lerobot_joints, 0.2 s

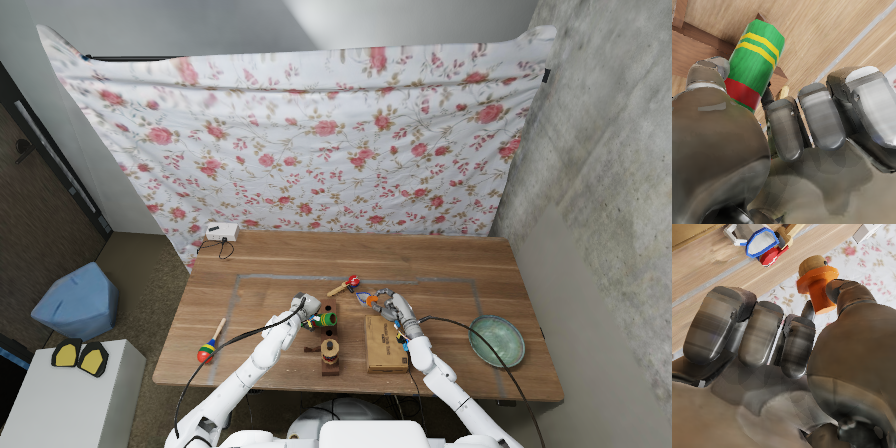R joints -61 -41 -25 -115 4 -14 -17, 563 -82 168, 38 80 -46, -88 47 9, 14, tips -52 -152 231, -54 -177 233, -29 -144 135, -8 -146 131, 11 -151 124. L joints 49 48 24 -132 57 14 -56, 488 142 144, 3 16 -99, 100 -9 1, 35, tips -68 146 223, -72 195 225, -32 151 125, -12 153 123, 9 160 116. Camera -103 62 1332, 67 0 -75, 0 -100 0
{"right_j1.pos": -60.8, "right_j2.pos": -41.2, "right_j3.pos": -24.6, "right_j4.pos": -115.4, "right_j5.pos": 3.8, "right_j6.pos": -14.4, "right_j7.pos": -17.1, "right_grip.pos": 15, "right_thumb_x.pos": -52.1, "right_thumb_y.pos": -151.9, "right_thumb_z.pos": 230.8, "right_index_x.pos": -53.5, "right_index_y.pos": -177.1, "right_index_z.pos": 233.5, "right_middle_x.pos": -29.0, "right_middle_y.pos": -143.7, "right_middle_z.pos": 134.6, "right_ring_x.pos": -7.6, "right_ring_y.pos": -146.0, "right_ring_z.pos": 130.7, "right_little_x.pos": 11.2, "right_little_y.pos": -151.4, "right_little_z.pos": 124.0, "left_j1.pos": 49.0, "left_j2.pos": 48.1, "left_j3.pos": 24.2, "left_j4.pos": -132.0, "left_j5.pos": 57.3, "left_j6.pos": 14.4, "left_j7.pos": -55.8, "left_grip.pos": 37, "left_thumb_x.pos": -68.1, "left_thumb_y.pos": 145.6, "left_thumb_z.pos": 223.2, "left_index_x.pos": -72.1, "left_index_y.pos": 195.0, "left_index_z.pos": 224.9, "left_middle_x.pos": -31.8, "left_middle_y.pos": 150.9, "left_middle_z.pos": 125.4, "left_ring_x.pos": -11.9, "left_ring_y.pos": 153.3, "left_ring_z.pos": 122.9, "left_little_x.pos": 8.8, "left_little_y.pos": 160.2, "left_little_z.pos": 115.8}

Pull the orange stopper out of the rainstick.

{"right_j1.pos": -56.4, "right_j2.pos": -43.0, "right_j3.pos": -25.3, "right_j4.pos": -110.2, "right_j5.pos": 2.2, "right_j6.pos": -14.2, "right_j7.pos": -13.8, "right_grip.pos": 0, "right_thumb_x.pos": -52.1, "right_thumb_y.pos": -151.8, "right_thumb_z.pos": 230.8, "right_index_x.pos": -53.2, "right_index_y.pos": -176.3, "right_index_z.pos": 233.2, "right_middle_x.pos": -29.0, "right_middle_y.pos": -143.7, "right_middle_z.pos": 134.5, "right_ring_x.pos": -7.6, "right_ring_y.pos": -146.0, "right_ring_z.pos": 130.7, "right_little_x.pos": 11.2, "right_little_y.pos": -151.4, "right_little_z.pos": 124.0, "left_j1.pos": 49.0, "left_j2.pos": 48.1, "left_j3.pos": 24.2, "left_j4.pos": -132.0, "left_j5.pos": 57.3, "left_j6.pos": 14.4, "left_j7.pos": -55.8, "left_grip.pos": 0, "left_thumb_x.pos": -68.4, "left_thumb_y.pos": 145.0, "left_thumb_z.pos": 223.4, "left_index_x.pos": -72.1, "left_index_y.pos": 194.9, "left_index_z.pos": 224.9, "left_middle_x.pos": -31.8, "left_middle_y.pos": 150.9, "left_middle_z.pos": 125.4, "left_ring_x.pos": -11.9, "left_ring_y.pos": 153.3, "left_ring_z.pos": 122.9, "left_little_x.pos": 8.8, "left_little_y.pos": 160.2, "left_little_z.pos": 115.8}
